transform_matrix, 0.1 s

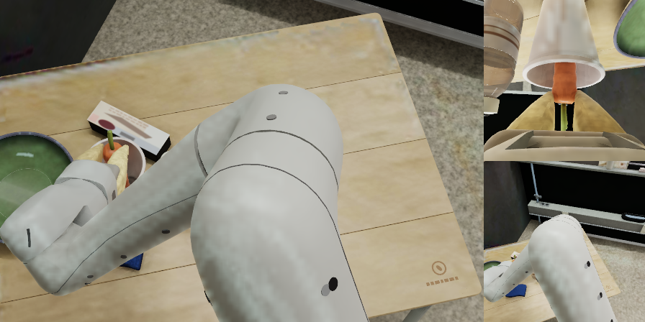R 580 269 148, 79 -1 -61, 2 100 0, 31. Camera 155 23 1071, 42 4 -91, 9 -100 0
matrix: -0.611 0.018 0.792 0.580 0.014 1.000 -0.012 0.269 -0.792 0.004 -0.611 0.148; gripper: 0.031

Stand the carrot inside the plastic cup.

matrix: -0.612 0.016 0.791 0.579 0.011 1.000 -0.011 0.269 -0.791 0.002 -0.612 0.139; gripper: 0.000
